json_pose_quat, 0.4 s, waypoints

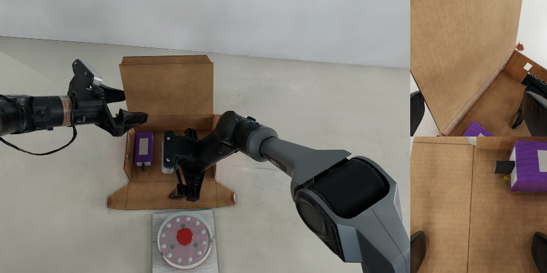R 328 77 15, -8 56 -82, 99 14 0, 91. L 426 176 132, 51 -69 -51, -72 -67 19, 84. Camera 21 -21 713, 51 5 -86, 9 -100 0
{"right": {"position": [0.328, 0.077, 0.015], "rotation": [0.225, -0.627, -0.721, -0.193], "gripper": 0.091}, "left": {"position": [0.426, 0.176, 0.132], "rotation": [0.271, 0.815, -0.305, 0.412], "gripper": 0.084}}

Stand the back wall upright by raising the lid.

{"right": {"position": [0.319, 0.073, -0.006], "rotation": [0.221, -0.626, -0.727, -0.172], "gripper": 0.092}, "left": {"position": [0.417, 0.204, 0.147], "rotation": [0.267, 0.816, -0.303, 0.414], "gripper": 0.073}}
